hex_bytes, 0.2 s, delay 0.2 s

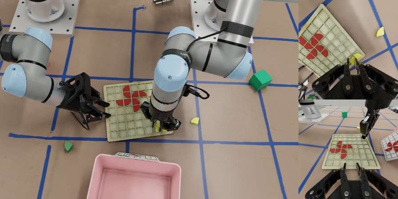R -91 798 411, 70 70 11, 15 0 -99, 40. L 83 790 354, 0 100 0, 84 0 -54, 23. Camera 817, 6 87 50, 100 -7 0

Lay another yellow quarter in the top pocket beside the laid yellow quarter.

8008008008008008008EC8008008008017FF7F9FFF
